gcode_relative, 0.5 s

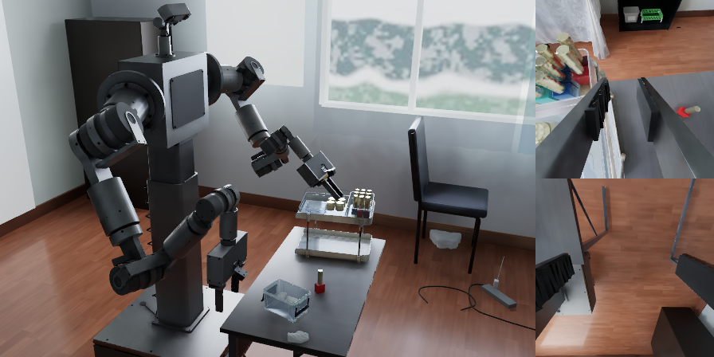R 408 -540 201, -3 -2 -100, 0 -100 2, 96. L 564 99 283, 70 -8 -71, -11 -99 0, 25. Camera 941 -1675 1004, -32 88 -34, 94 34 0

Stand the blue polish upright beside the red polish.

T2 G91 G1 X7.9 Y89.5 Z-7.3 A0.2 B-0.4 C10.6 S23.6
